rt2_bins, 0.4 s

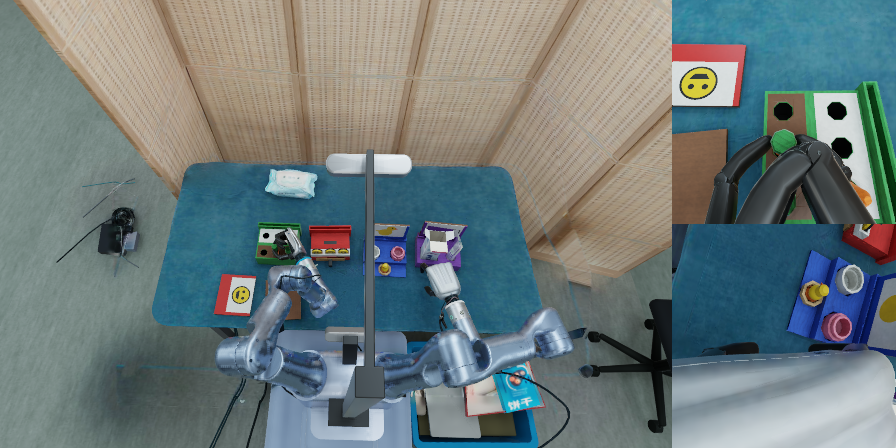R 303 -246 171, 24 44 -87, 89 27 38, 42, tips -10 93 120, -25 126 143, -25 80 84, -39 82 69, -57 80 62. L 430 264 101, 1 65 -76, 100 -2 0, 19, tips 25 95 111, 55 111 138, 46 80 85, 53 84 62, 67 80 48. Camera -134 30 1366, 47 1 -88, 3 -100 0

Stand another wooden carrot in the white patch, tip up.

0 128 128 128 128 128 128 157 128 128 128 128 128 128 128 128 128 128 128 128 128 128 128 128 129 170 127 129 127 234 128 128 128 128 128 128 128 128 128 128 128 128 128 128 128
